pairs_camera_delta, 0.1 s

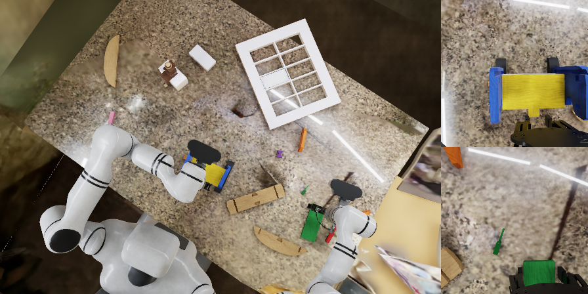R 362 231 1121, 0 11 99, 94 35 -3, 61. L -71 119 1037, -1 13 99, 90 44 -5, 31. Camera 1163, 1 -11 -99

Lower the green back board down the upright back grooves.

R: position x=+1 y=+2 z=+6 rotation rx=-0.1 ry=+0.0 rz=+0.1 grip=+1 | L: position x=+0 y=+0 z=+0 grip=+1
